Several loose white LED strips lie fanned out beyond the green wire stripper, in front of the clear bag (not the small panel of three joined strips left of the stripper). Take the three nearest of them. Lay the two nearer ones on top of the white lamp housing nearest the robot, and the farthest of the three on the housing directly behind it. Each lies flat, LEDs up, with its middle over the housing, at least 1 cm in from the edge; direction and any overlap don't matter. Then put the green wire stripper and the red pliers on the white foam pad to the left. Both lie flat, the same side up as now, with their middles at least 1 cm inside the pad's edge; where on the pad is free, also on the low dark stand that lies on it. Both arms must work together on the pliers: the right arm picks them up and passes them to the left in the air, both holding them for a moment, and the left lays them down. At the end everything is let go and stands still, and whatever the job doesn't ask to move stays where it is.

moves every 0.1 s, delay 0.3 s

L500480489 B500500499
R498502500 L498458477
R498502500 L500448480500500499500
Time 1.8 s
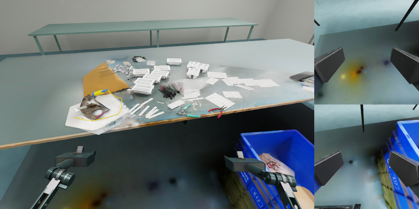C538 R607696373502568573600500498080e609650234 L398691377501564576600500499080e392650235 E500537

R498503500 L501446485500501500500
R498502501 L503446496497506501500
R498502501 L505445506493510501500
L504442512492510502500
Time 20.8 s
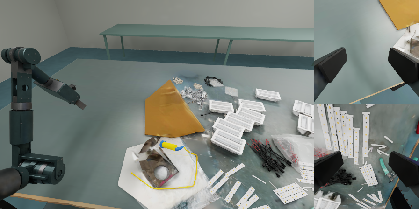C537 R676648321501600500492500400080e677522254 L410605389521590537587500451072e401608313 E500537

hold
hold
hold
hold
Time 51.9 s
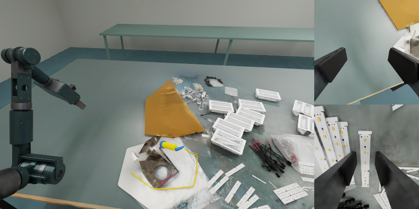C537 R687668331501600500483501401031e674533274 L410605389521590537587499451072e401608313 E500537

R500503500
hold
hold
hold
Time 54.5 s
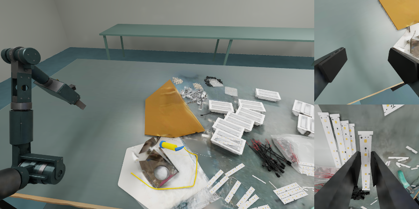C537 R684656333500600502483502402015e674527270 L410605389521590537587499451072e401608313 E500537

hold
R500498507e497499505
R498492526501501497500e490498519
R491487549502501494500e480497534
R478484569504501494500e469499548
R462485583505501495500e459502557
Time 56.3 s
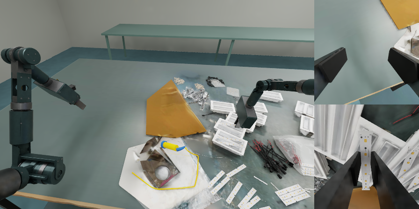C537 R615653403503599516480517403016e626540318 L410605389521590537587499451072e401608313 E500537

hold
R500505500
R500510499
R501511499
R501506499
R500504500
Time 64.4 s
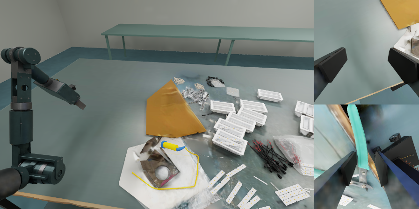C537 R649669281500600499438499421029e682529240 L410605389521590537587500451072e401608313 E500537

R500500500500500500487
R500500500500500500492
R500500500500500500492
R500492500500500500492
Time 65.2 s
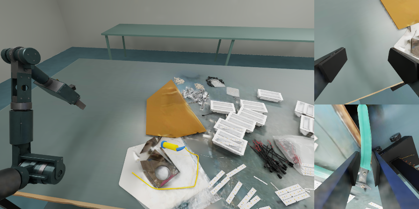C537 R649666282500600500438500421019e681525240 L410605389521590537587500451072e401608313 E500537

R486458535501482500490
R487458536501482500490
R487458535501481500490
R492476520501490500490
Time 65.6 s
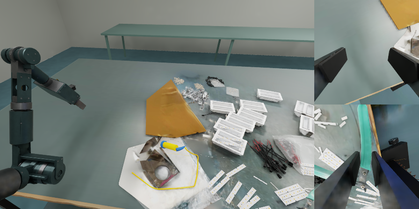C537 R643648294499600499461499408019e677517242 L410605389521590537587500451072e401608313 E500537

R498494506
hold
hold
hold
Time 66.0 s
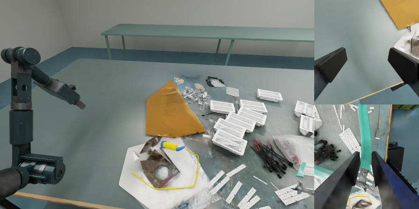C537 R640637305499600501476501403019e674513244 L410605389521590537587500451072e401608313 E500537

R503499502e499498503
R510497510499498497490e495493510
R518493520499495494490e489488520
R522489531499493492490e483483529
R524485542498491490490e477482539
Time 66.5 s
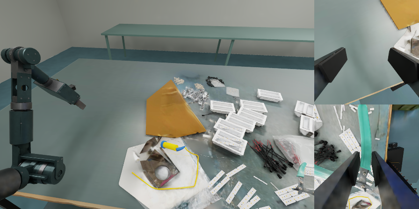C537 R642637305501600500477500403019e672511247 L410605389521590537587500451072e401608313 E500537

R519484552498487490490e470482548
R510484562498484490490e463486556
R498487571497482490490e457493563
R479492578497479492490e452501566
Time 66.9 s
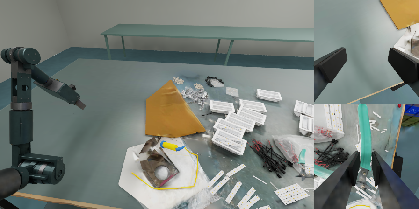C537 R652631322515599499492500400019e663505263 L410605389521590537587499451072e401608313 E500537

R459500580497476494490e445510567
R438510577497474497490e441520565
R419519570496473499490e438529560
R404530558495473502490e438539554
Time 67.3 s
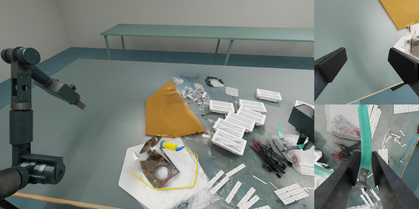C537 R645627356526597502523496403019e643506289 L410605389521590537587499451072e401608313 E500537

R392537545495473505490e438544545
R386539530495474507490e439546536
R388538515495477509490e444546526
R395538501494479509490e450544518
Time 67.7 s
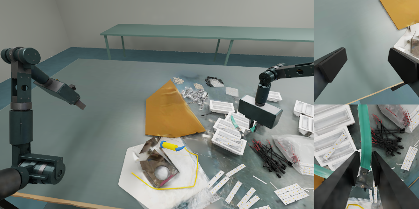C537 R606637383522597506560491421019e619519312 L410605389521590537587499451072e401608313 E500537

R407532493495482509490e457540511
R423526489496486508490e465532506
R443518489497490506490e474524503
R468510492498495504490e486514501
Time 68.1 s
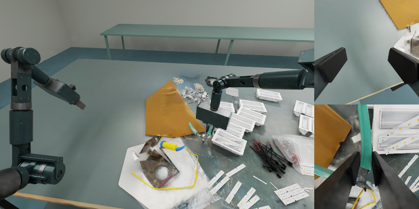C537 R561652386506600503583496444019e598536322 L410605389521590537587499451072e401608313 E500537

R488504496e494505500
R498501500
hold
hold
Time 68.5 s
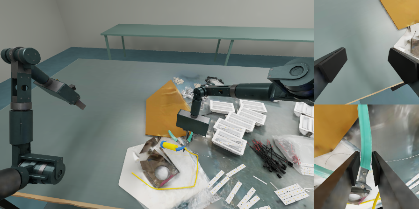C537 R543658382499600499588500453019e589544323 L410605389521590537587499451072e401608313 E500537

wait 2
R499505496
R498509492
R498510492
R499511491
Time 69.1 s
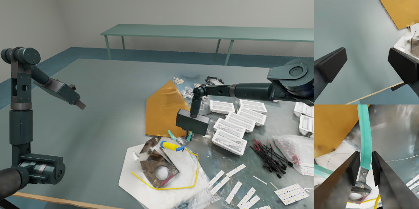C537 R543657383499600500588501452019e589544323 L410605389521590537587499451072e401608313 E500537

R499511491500499499490
R498511491
R498507494e506507501
R499507495e508509502
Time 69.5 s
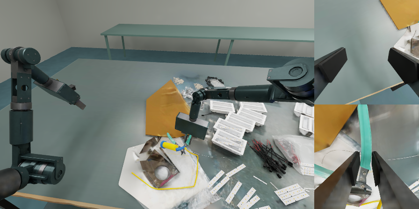C537 R542662379499600500588501453019e589545323 L410605389521590537587499451072e401608313 E500537

R497510493
R500507497
R500504499
R500504499
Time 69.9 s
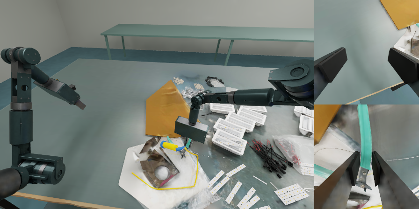C537 R542666377501600501589500454019e590547323 L410605389521590537587499451072e401608313 E500537

R500502500500500500518
R499500500500500500518
R499500500500500500506
hold
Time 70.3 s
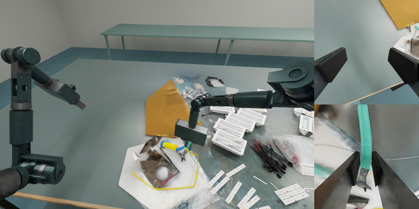C537 R542668376500600500589500454030e590548324 L410605389521590537587499451072e401608313 E500537

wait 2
R500494500
R500488500
R507476499500503500500
R513466499500505500500e521475497
R523467499500510500500e528475496
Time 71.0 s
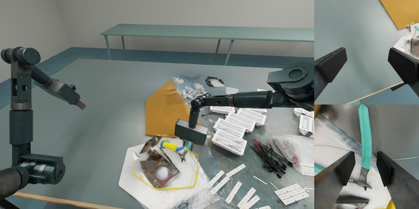C537 R542666376500600500589500454036e592546323 L410605389521590537587499451072e401608313 E500537

R531471498500515501500
R535472498501515500506
R536473498501515500506
R536472499500515500505
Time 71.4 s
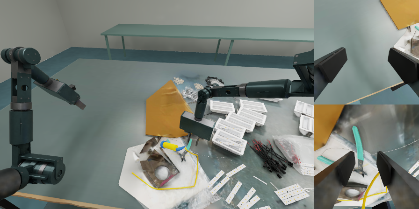C537 R551652375500600500581500441036e600536321 L410605389521590537587499451072e401608313 E500537

R536472498500515500500
R535472498500516500500
R535473498500516500500
R520485499501508500500
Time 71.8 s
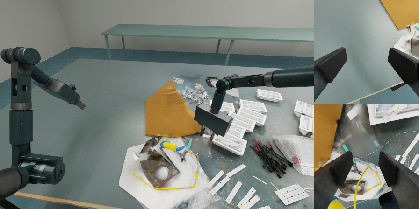C537 R566641373499600500565501424045e612525317 L410605389521590537587499451072e401608313 E500537

R506496501
hold
hold
hold
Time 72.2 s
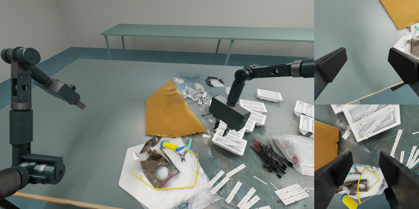C537 R576633373500600501553501415045e619518312 L410605389521590537587499451072e401608313 E500537

R506499501e502498499
R526497503501501498500e509494495
R553496506503502497500e520489488
R576493505504503496500e529484482
R598492499503504495500e536482475
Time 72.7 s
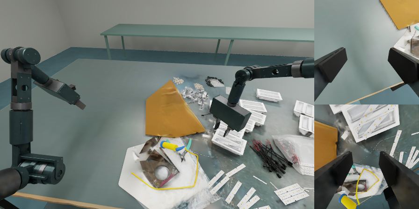C537 R579634373500600500554500416045e622517311 L410605389521590537587499452072e401608313 E500537

R613491490503505495500e542481468
R623493477503507495500e546481460
R626496460502507497500e548484453
R626502442501508497500e548487447
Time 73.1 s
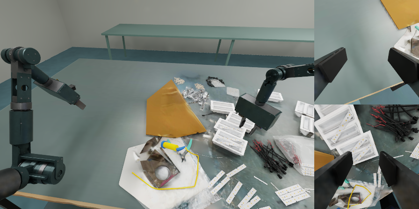C537 R620631373508599506550501413045e635510300 L410605389521590537587499451072e401608313 E500537

R615510427501509499500e546493444
R600519413499509501500e543499442
R582526406499508502500e538504443
R562534402498508504500e535510445
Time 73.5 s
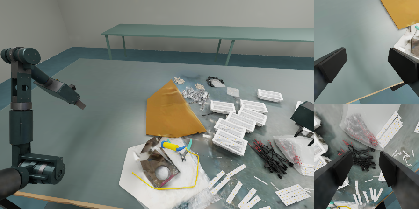C537 R672631349513599508541502409045e654505279 L410605389521590537587499451072e401608313 E500537

R543538405497507505500e530514449
R526540410497506506500e524516455
R511537423498505506500e519516462
R502533437498504505500e515515469
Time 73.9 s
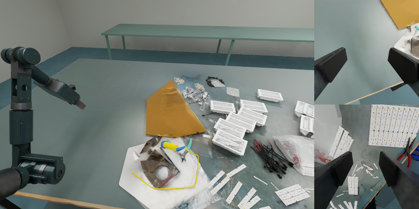C537 R701645308509600503531500405045e669508257 L410605389521590537587499451072e401608313 E500537

R499525453498502504500e510512479
R497514474e505507488
R498505490e502502495
R500501498
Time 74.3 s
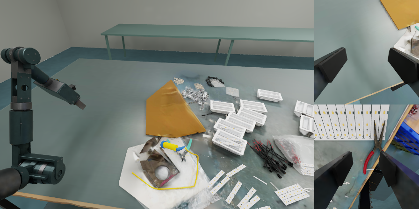C537 R703659280501600500526500403045e675513244 L410605389521590537587500451072e401608313 E500537

hold
hold
hold
R504503501500501500491
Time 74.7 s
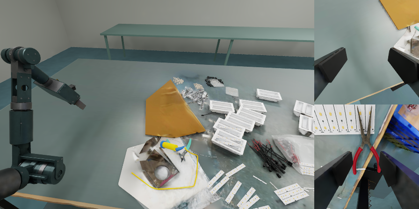C537 R703660277500600500525500403045e677515241 L410605389521590537587500451072e401608313 E500537

R507505502500501500491
R508506502500501500494e507514487
R507505501500501500495e508515483
R504503502
R504503502
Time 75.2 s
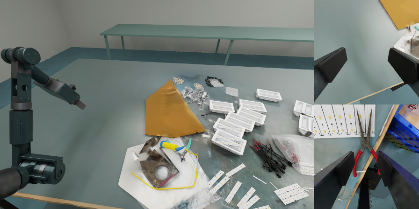C537 R705662277500600499524499403036e678517240 L410605389521590537587500452072e401608313 E500537

R505504501
R505504501
R504504501e504509492
R504503501e504509491
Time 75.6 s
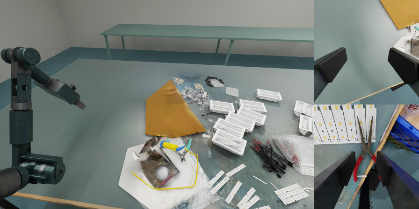C537 R707663279500600500523500403034e680521236 L410605389521590537587500451072e401608313 E500537

R504502502
R504502501
R502502500
R501503500
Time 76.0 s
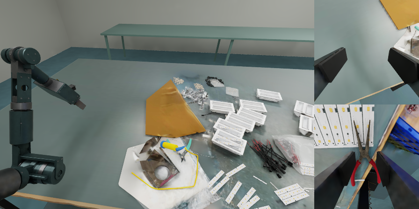C537 R709665279500600500523500403034e681524235 L410605389521590537587500451072e401608313 E500537

R500504500
R500504500
R500504500
R500504499
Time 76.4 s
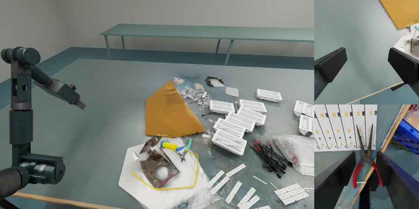C537 R709666279500600500523500403034e682526235 L410605389521590537587500451072e401608313 E500537

R500504499
R500504500
R500502500
R500502500
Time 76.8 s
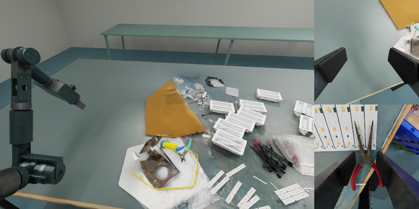C537 R709668279500600500524500403034e682527235 L410605389521590537587500451072e401608313 E500537

R500503500
hold
hold
hold
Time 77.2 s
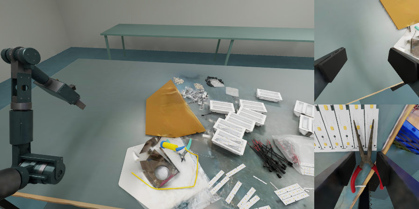C537 R709669279500600500524500403034e682528235 L410605389521590537587500451072e401608313 E500537

hold
R501500500501501501491
R502500501501500501491
R502500500500501500486
R500500500500503500488
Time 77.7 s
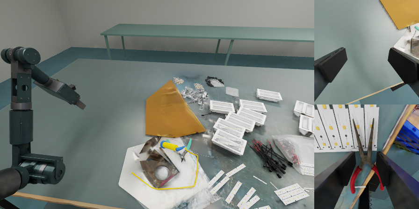C537 R709669279500600500524500403029e682528235 L410605389521590537587500451072e401608313 E500537

R500500500500504500491
R500500500500505500494
R500500500500505500493
R500500500500504500493
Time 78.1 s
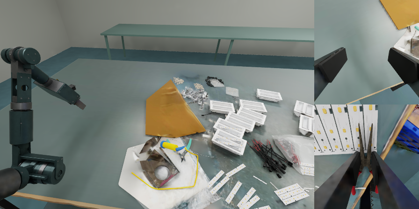C537 R710669279500600501520501402016e683529234 L410605389521590537587500451072e401608313 E500537

R500500500500502500493
hold
hold
hold
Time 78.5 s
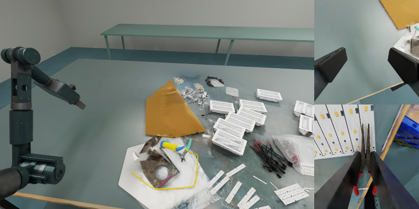C537 R710669279500600500514500401016e682528235 L410605389521590537587500451072e401608313 E500537

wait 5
R500492500
R500483500
R495465501
R490450503
R495469503
